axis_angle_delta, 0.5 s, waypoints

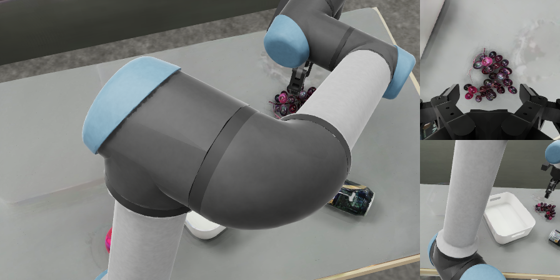R 397 -454 135, 0 1 -100, 62 -79 -1, 85. Camera -56 24 1050, 40 -23 -89, -50 -87 0

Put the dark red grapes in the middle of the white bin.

position: 0.2 -2.1 -0.9; rotation: -0.07 -0.04 1.00 3.6; gripper: 8.5
